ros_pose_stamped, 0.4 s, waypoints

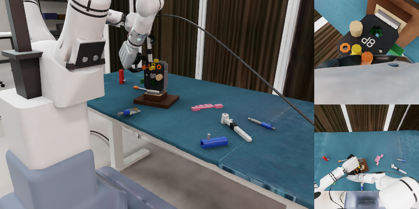R 397 63 171, 77 -17 -61, -33 72 -61, 15, tips -8 100 115, -25 114 146, -24 69 86, -40 74 73, -55 78 62. L 451 88 266, 68 16 -71, 27 -96 4, 13, tips -13 98 114, 3 114 148, 10 72 83, 28 75 80, 45 79 71. Camera -314 -648 377, 70 63 -35, 67 -74 0
right_pose: {position: {x: 0.3974, y: 0.0629, z: 0.1707}, orientation: {x: -0.294, y: 0.848, z: -0.230, w: 0.376}}
right_gripper: {position: 0.0155}
right_thumb: {thumb_x: -0.0081, thumb_y: 0.1003, thumb_z: 0.1152}
right_index: {index_x: -0.0254, index_y: 0.1138, index_z: 0.1464}
right_middle: {middle_x: -0.0239, middle_y: 0.0688, middle_z: 0.0860}
right_ring: {ring_x: -0.0395, ring_y: 0.0744, ring_z: 0.0734}
right_little: {little_x: -0.0553, little_y: 0.0775, little_z: 0.0620}
left_pose: {position: {x: 0.4509, y: 0.0877, z: 0.2657}, orientation: {x: -0.915, y: -0.136, z: -0.377, w: 0.034}}
left_gripper: {position: 0.0132}
left_thumb: {thumb_x: -0.0132, thumb_y: 0.0980, thumb_z: 0.1138}
left_index: {index_x: 0.0031, index_y: 0.1142, index_z: 0.1481}
left_middle: {middle_x: 0.0102, middle_y: 0.0724, middle_z: 0.0832}
left_ring: {ring_x: 0.0284, ring_y: 0.0752, ring_z: 0.0799}
left_little: {little_x: 0.0450, little_y: 0.0795, little_z: 0.0707}

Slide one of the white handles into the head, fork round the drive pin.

right_pose: {position: {x: 0.4032, y: 0.0650, z: 0.1712}, orientation: {x: -0.293, y: 0.848, z: -0.231, w: 0.377}}
right_gripper: {position: 0.0000}
right_thumb: {thumb_x: -0.0083, thumb_y: 0.1001, thumb_z: 0.1156}
right_index: {index_x: -0.0255, index_y: 0.1142, index_z: 0.1465}
left_pose: {position: {x: 0.4515, y: 0.0883, z: 0.2657}, orientation: {x: -0.915, y: -0.137, z: -0.377, w: 0.034}}
left_gripper: {position: 0.0000}
left_thumb: {thumb_x: -0.0131, thumb_y: 0.0977, thumb_z: 0.1146}
left_index: {index_x: 0.0031, index_y: 0.1135, index_z: 0.1478}
